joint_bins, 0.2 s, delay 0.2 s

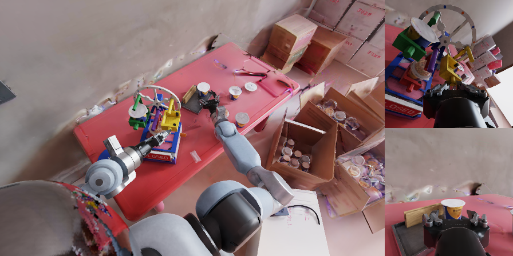R joints -65 50 38 75 42 8 4, 576 -629 44, 94 -33 -11, -33 -94 0, 77. L joints 4 -72 43 -116 -116 11 -44, 375 -276 216, 31 -86 -40, -49 -51 71, 16. Camera -22 -100 883, 44 -33 -83, -59 -81 0

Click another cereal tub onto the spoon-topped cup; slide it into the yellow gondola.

124 128 130 131 128 128 129 191 126 129 130 128 127 127 129 0
